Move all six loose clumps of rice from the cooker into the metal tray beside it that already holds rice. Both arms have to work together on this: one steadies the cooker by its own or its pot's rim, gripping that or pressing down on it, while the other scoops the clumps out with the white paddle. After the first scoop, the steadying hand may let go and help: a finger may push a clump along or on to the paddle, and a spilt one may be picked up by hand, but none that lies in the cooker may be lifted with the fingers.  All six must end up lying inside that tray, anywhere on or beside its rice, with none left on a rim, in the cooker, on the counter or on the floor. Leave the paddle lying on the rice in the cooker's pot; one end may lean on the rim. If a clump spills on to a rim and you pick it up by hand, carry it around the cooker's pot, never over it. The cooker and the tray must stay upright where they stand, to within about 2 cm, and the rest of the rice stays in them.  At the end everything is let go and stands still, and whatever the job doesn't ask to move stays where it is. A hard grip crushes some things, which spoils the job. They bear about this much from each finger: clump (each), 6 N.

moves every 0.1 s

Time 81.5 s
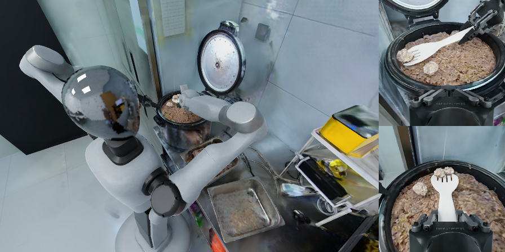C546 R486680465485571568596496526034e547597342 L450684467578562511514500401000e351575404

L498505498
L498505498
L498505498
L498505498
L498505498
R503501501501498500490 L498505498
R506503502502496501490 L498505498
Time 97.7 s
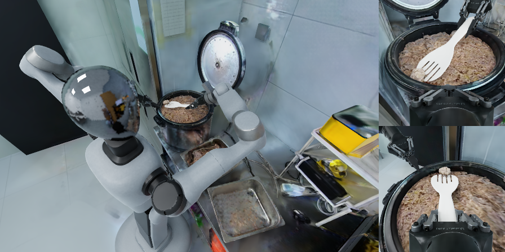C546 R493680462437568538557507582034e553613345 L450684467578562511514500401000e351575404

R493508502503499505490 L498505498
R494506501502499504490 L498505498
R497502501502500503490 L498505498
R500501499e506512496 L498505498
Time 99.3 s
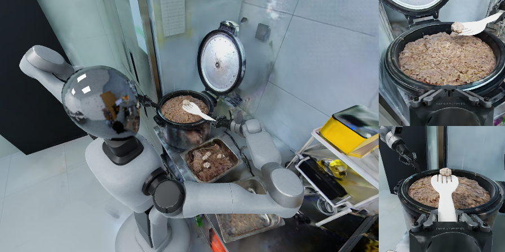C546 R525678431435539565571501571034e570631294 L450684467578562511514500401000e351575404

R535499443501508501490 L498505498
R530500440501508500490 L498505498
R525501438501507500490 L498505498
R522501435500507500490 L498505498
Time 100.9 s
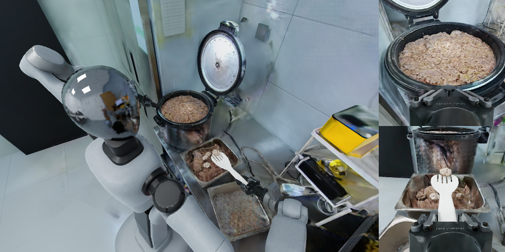C546 R562713355453550573584500554034e544640237 L450684467578562511514500401000e351575404

R510522485 L498505498
R506515490498500500490 L498505498
R503506496 L498505498
R501502499 L498505498
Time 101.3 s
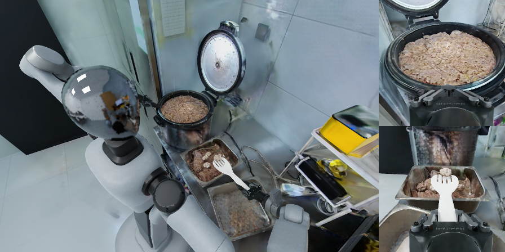C546 R564718351454552572584501554034e545640237 L450684467578562511514500401000e351575404

L498505498
L498505498
L498505498
L498505498
L498505498
L498505498
R501500501497499497490 L498505498
R502499503494498495490 L498505498
R503494511491495492490 L498505498
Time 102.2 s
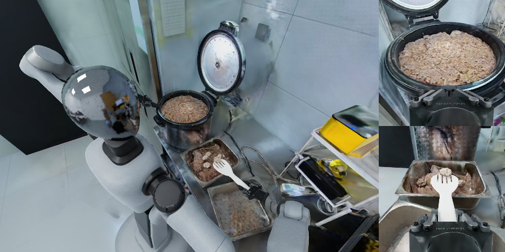C546 R565720351455559567583501555034e546640239 L450684467578562511514500401000e351575404

R503494514486493489490 L498505498
R502489519486492487490 L498505498
R501486521486491487490 L498505498
R500484522486490487490 L498505498
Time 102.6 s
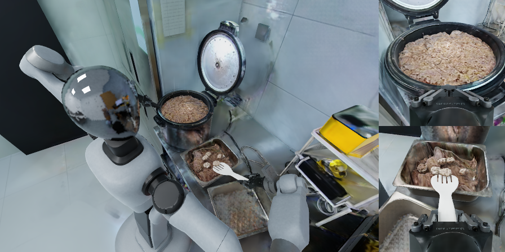C546 R567718357461580546577501564034e553637246 L450684467578562511514500401000e351575404

R500480523487490486490 L498505498
R501477515489492487490 L498505498
R503474509491493489490 L498505498
R505474505492494490490 L498505498
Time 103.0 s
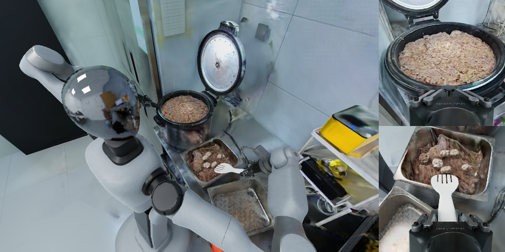C546 R568711361470591529570500571034e559632255 L450684467578562511514500401000e351575404

R505473504493494491490 L498505498
R504474500496497494490 L498505498
R505476497498499496490e498484501 L498505498
R503474497502501502490e495488494 L498505498
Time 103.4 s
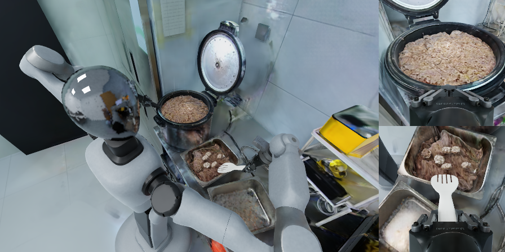C546 R569700360476595521566500575034e560627259 L450684467578562511514500401000e351575404

R500469499506502506490 L498505498
R499466504510505509490 L498505498
R495463509513506511490 L498505498
R490465514514506512490 L498505498
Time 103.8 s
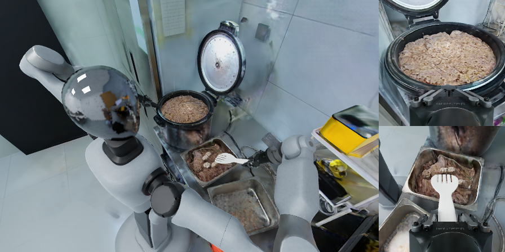C546 R566686363465586536571500571034e557628254 L450684467578562511514500401000e351575404

R486467518514506512490 L498505498
R482470521514506512490e493503489 L498505498
R479471522514506512490e493504489 L498505498
R476476525512506511490 L498505498
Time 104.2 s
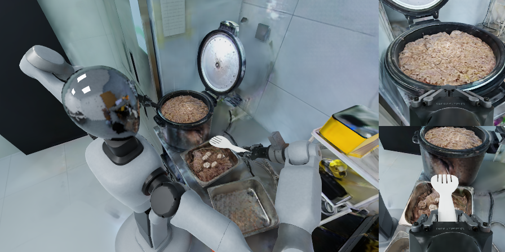C546 R560675371455572553576499565034e555630250 L450684467578562511514500401000e351575404

R473479530510505510490 L498505498
R467488538507503507490 L498505498
R463495545505503504490 L498505498
R458501550502501502490 L498505498
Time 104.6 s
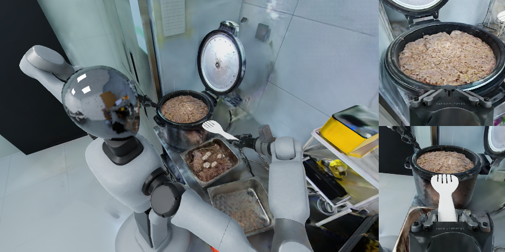C546 R547669390453559566581500558034e558628254 L450684467578562511514500401000e351575404

R457505552501500501490 L498505498
R457506555500500501490 L498505498
R458507554500501501490 L498505498
R458506555 L498505498
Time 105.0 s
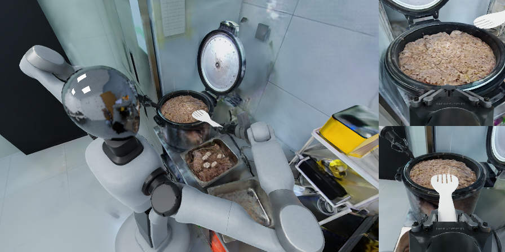C546 R531670413454557568583500556034e564622272 L450684467578562511514500401000e351575404

R457506554500500500490 L498505498
R458505556500501500490 L498505498
R460505556500501501490e504486563 L498505498
R460507555501501501490e500488564 L498505498
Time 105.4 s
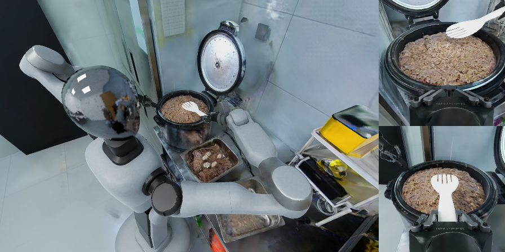C546 R515672436455556569584500554034e568618296 L450684467578562511514500401000e351575404

R463510554 L498505498
R465520548502502501490 L498505498
R468526546504502503490 L498505498
R476531529503501504490 L498505498
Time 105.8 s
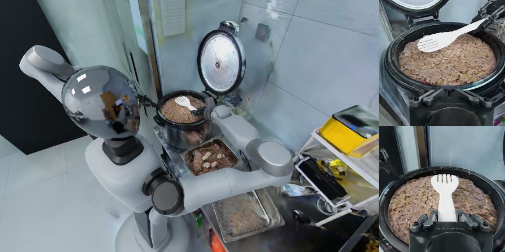C546 R503679454456553572585499552034e567619316 L450684467578562511514500401000e351575404

R486528518503501503490 L498505498
R495522509503501502490 L498505498
R497518505 L498505498
R500511503501500501490 L498505498
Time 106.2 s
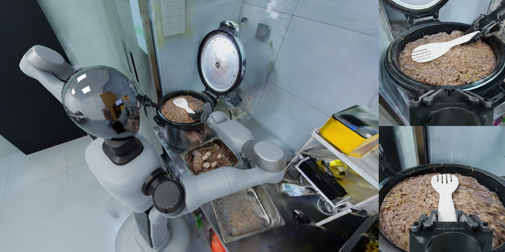C546 R499689460455549575586500552034e567626323 L450684467578562511514500401000e351575404

R500506502 L498505498
R501504500 L498505498
L498505498
L498505498
L498505498
L498505498
L498505498
L498505498
L498505498
R500500500501500500523 L498505498
